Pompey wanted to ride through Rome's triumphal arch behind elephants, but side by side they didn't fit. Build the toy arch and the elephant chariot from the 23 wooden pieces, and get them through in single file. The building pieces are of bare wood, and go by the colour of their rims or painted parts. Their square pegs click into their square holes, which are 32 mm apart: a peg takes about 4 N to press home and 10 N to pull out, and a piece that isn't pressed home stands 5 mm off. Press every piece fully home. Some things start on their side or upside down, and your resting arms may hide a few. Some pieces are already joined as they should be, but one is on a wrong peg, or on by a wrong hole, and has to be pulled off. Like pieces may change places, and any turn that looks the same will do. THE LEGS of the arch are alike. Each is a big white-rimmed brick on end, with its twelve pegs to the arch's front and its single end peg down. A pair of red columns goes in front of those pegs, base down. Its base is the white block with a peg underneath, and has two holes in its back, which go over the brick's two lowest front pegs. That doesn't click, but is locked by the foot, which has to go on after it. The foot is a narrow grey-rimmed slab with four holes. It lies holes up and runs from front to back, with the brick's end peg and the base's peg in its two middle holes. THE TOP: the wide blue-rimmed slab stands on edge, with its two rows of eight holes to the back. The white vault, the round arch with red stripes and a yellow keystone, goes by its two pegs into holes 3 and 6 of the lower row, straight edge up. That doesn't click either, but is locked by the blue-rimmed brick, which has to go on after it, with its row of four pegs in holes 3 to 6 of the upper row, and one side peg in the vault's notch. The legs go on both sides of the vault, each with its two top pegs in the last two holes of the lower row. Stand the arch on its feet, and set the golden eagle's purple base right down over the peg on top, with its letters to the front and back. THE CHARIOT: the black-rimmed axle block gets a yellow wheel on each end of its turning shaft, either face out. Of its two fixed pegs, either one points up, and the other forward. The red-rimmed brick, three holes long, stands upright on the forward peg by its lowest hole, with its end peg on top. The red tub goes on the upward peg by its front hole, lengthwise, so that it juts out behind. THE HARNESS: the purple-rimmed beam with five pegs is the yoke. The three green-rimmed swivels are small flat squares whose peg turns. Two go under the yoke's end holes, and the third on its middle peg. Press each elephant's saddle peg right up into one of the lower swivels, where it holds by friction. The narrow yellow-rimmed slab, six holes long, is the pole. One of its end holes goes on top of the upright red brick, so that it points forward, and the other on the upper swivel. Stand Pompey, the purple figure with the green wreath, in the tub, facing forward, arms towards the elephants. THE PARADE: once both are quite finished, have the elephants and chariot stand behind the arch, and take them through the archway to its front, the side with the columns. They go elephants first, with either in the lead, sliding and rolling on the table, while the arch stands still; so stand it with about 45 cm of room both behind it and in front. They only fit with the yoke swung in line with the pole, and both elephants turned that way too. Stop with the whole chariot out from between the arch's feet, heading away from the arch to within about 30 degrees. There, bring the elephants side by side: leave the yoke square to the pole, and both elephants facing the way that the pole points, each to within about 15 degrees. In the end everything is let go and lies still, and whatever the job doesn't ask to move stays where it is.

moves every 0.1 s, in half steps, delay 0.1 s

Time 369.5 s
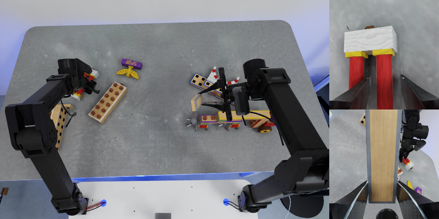C567 R526655326406535500480445581031 L411711377503584554585526454037

hold
hold
R495512515497502497490 L498500502500500500464
R487524530495502495490 L498500500500500500464
R479538549494506491490 L500502500500500500478
R475544558492508488490 L500502498500500500483
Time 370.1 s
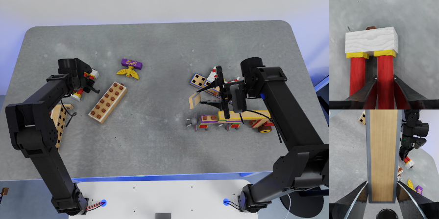C567 R524658329407536500480447582031 L411711378503584554585526455018

R474546564490510488490 L500502498500500500483
R484534546494508491490 L500502500500500500483
R482534545494510491490 L500496500
R475536552493512492490 L500492500
R468544563494514491490 L500490498
